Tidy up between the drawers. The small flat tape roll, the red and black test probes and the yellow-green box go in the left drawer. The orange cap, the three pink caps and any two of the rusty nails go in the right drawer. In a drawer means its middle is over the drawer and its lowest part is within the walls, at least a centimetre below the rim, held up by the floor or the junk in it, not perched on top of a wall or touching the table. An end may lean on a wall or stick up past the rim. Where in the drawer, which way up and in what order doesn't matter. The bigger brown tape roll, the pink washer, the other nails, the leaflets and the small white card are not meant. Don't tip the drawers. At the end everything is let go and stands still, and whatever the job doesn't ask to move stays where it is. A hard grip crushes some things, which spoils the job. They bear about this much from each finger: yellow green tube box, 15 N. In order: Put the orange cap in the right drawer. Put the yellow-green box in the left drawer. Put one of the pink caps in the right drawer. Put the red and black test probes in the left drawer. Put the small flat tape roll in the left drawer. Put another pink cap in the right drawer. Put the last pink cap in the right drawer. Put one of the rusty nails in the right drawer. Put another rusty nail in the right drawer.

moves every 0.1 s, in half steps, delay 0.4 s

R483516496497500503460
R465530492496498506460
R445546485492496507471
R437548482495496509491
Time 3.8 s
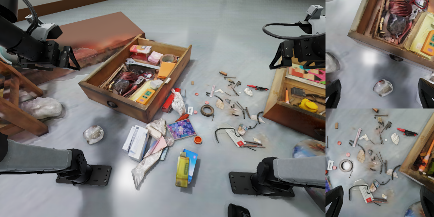C553 R598564339501588547600501495098 L418564347505589545600498493098

R437546482497496508495
R438548486496496506500
R437548488496496506500
R438550490496498506500
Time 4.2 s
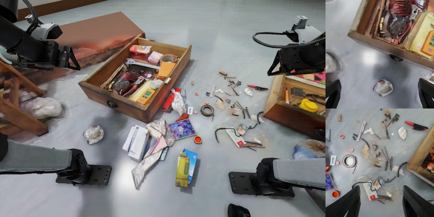C553 R592571337497591542600504499053 L418564347505589545600498493098

R441550487496498506500
R440548485496498506500
R440548485495498504500
R440548483495498504500
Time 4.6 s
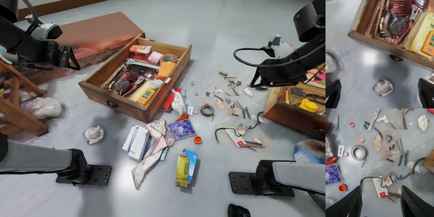C553 R581580334491593537600508505050 L418564347505589545600498493098

R441550482495500504500
R443550482495500504500
R443550482494500502500
R441550480494498502500
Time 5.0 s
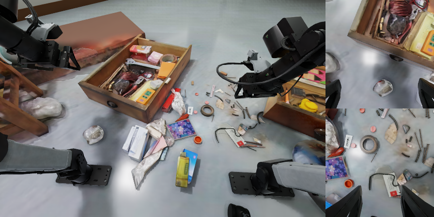C553 R570589330487594531599510510050 L418564347505589545600498493098

R443552480494498502500
R443558480492500501500
R443560480491500499500
R443560480492500497500
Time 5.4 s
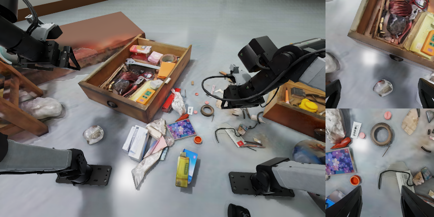C553 R560598326485596525598512514050 L418564347505589545600498493098

R444558477492500497500
R448556477494500496500
R454550482495502498500
R464540486497502497500
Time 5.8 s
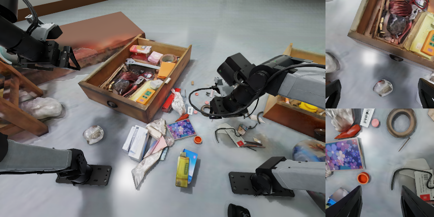C553 R550608321483597519597513518050 L418564347505589545600498493098

R472532489
R477528490499504496500
R483526490
R488524492498502494500
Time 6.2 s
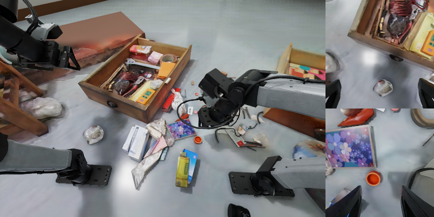C553 R541616317484598514597513521050 L418564347505589545600498493098

R493522492
R494520491
R496520491498502494500
R496520491498502494500
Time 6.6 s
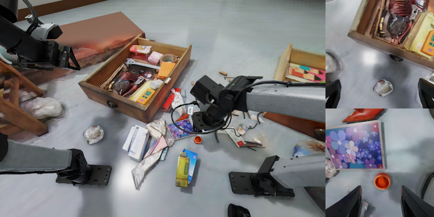C553 R536620315484598513597513521050 L418564347505589545600498493098

R496518491498502494500
R502514493498502494500
R506510493498502494500
R509510494498502494500
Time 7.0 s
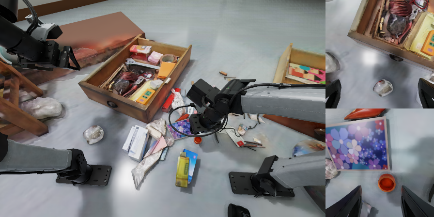C553 R534622314484598513597513521050 L418564347505589545600498493098

R509508494498502494500
R509508494498500494500
R509508494500500494500
R509508494
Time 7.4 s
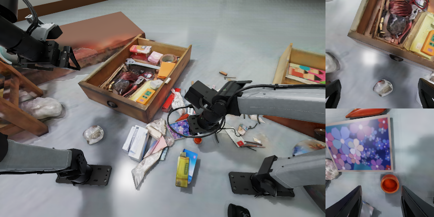C553 R533623314484598512597513521050 L418564347505589545600498493098

R507506495
R506504498
R504502499
R504500499
hold
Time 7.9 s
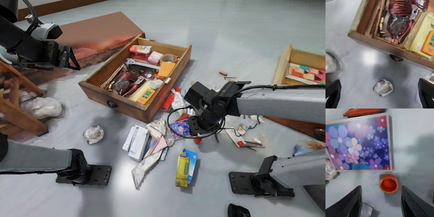C553 R533624314486598512597512521050 L418564347505589545600498493098

R505522491493500492500
R507538486487500488500
R509548484486500486500
R507538484489500489500
R503528490491500493500
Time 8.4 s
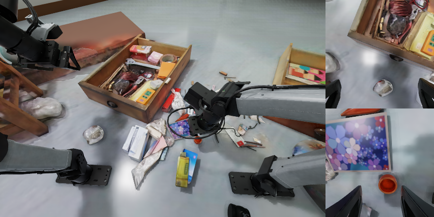C553 R534624314487598512597510521050 L418564347505589545600498493098

R500522496493500494500
R501520497493500494500
R499516498494500496500
R497510499
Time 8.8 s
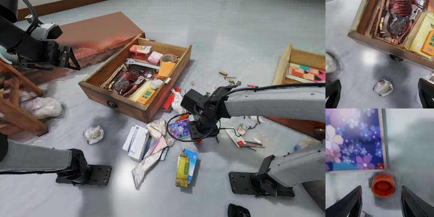C553 R536631311495600505598504520050 L418564347505589545600498493098

R497510499497502499500
R497510499497502499500
R499514498497500497500
R497510499
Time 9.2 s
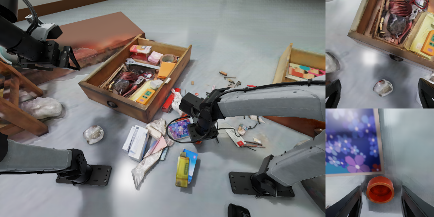C553 R537635310500600501598500520050 L418564347505589545600498493098

R498506501
R498506501497500499495
R498506501497500499495
R498506501497500499492
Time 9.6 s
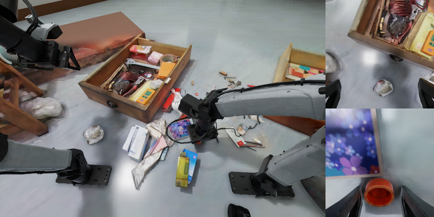C553 R537636310501600500598499520050 L418564347505589545600498493098

R501506502499500498492
R503506501499500498492
R502506499499500498492
R502506499499500498492
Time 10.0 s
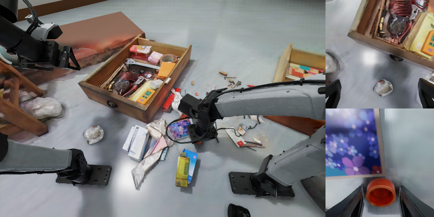C553 R536636310500600499598500520045 L418564347505589545600498493098

R504506499499500498492
R504506499499500498492
R504506499499500498495
R504506499499500498495
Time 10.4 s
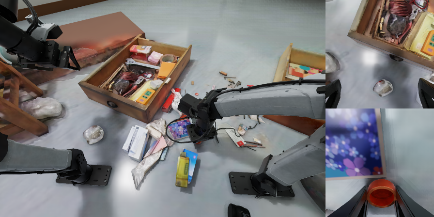C553 R536636310500600499598500520033 L418564347505589545600498493098

R504506499499500498506
R504506499
R504506499
R504506499
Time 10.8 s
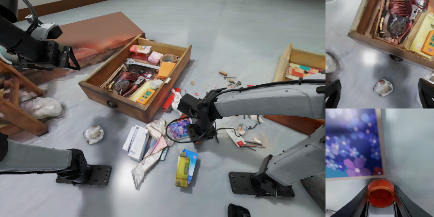C553 R536636310500600499598500520031 L418564347505589545600498493098

R504506499
R504506499
R504506499
R504506499
R504506499
R504506499
R504506499
R504506499
R504506499
R504484499
R504460499501500502500
R515420505504502505500
R522378513508502510500
R550368530513504512500
R582382539515502511500
R599420532510500503500
R595442527508496499500
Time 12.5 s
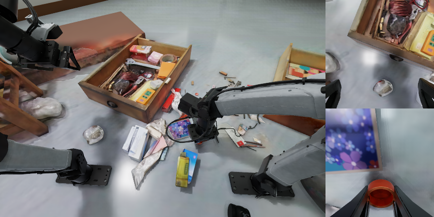C553 R538632309502600498598499519031 L418564347505589545600498493098

R579452525509490501500
R572450530512490504500
R572448534517490504500
R570446537517490504500
